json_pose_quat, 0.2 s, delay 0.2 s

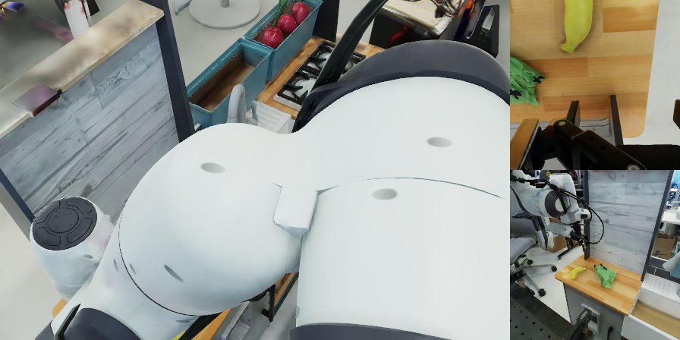R 656 191 216, 17 0 -99, -2 100 -1, 85. Camera 272 285 976, 37 -51 -78, -81 -59 0
{"arm": {"position": [0.656, 0.191, 0.216], "rotation": [0.086, -0.010, 0.996, -0.002], "gripper": 0.085}}

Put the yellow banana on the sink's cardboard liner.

{"arm": {"position": [0.626, 0.172, 0.209], "rotation": [0.084, -0.003, 0.996, -0.003], "gripper": 0.058}}
